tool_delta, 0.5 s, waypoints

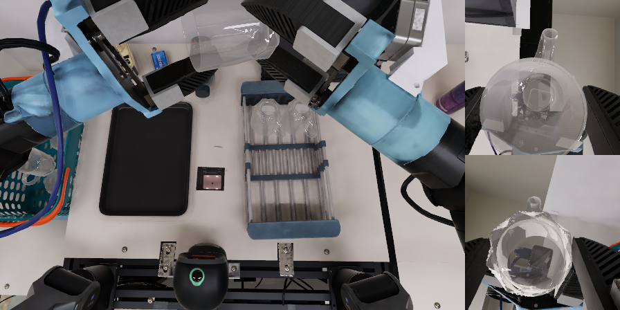R 25 226 196, -77 -6 63, 9 98 20, 68. L -32 233 199, 89 -7 45, -10 -99 3, 75. Camera 832, -1 96 28, 100 1 0

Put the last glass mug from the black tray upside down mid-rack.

R503504503499501499459 L501497500501499500519
